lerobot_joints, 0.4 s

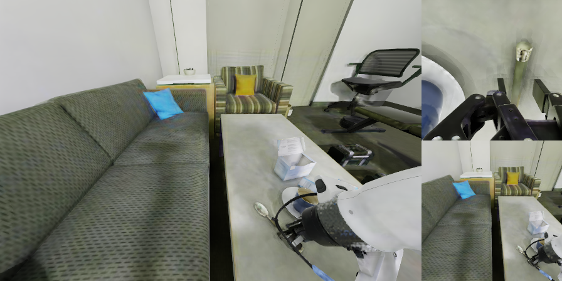R joints 29 87 -9 -97 -14 205 21, 507 214 20, 32 13 -94, -37 93 0, 38. Camera 367 457 457, 83 -14 -54, -18 -98 -2
{"j1.pos": 29.0, "j2.pos": 86.7, "j3.pos": -8.8, "j4.pos": -96.7, "j5.pos": -13.8, "j6.pos": 204.5, "j7.pos": 21.0, "grip.pos": 43}

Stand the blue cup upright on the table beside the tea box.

{"j1.pos": 25.4, "j2.pos": 73.0, "j3.pos": -8.6, "j4.pos": -109.5, "j5.pos": -21.6, "j6.pos": 202.7, "j7.pos": 18.8, "grip.pos": 62}
